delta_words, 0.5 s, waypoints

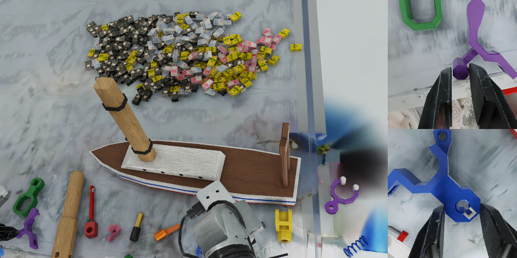R -76 711 243, -13 97 21, 87 1 50, 30. L -528 686 280, 12 95 28, 91 1 -42, 14. Camera 717, -17 81 56, 98 21 0

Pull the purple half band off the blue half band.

R away 1 tipaway 0 close 30 L tipaway 0 close 14
